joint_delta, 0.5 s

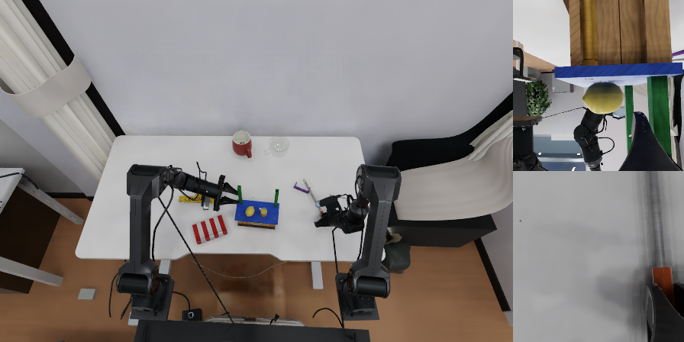R joints -7 138 -32 -21 -43 -9, 310 -285 14, 47 19 -86, 38 -93 0, 11. L joints -3 143 -72 -79 66 -24, 345 72 112, -8 -90 -43, 100 -9 1, 29. Camera -135 -16 1090, 52 1 -85, 1 -100 -1

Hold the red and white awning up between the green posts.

R500500500500500500489 L538411521646465506501
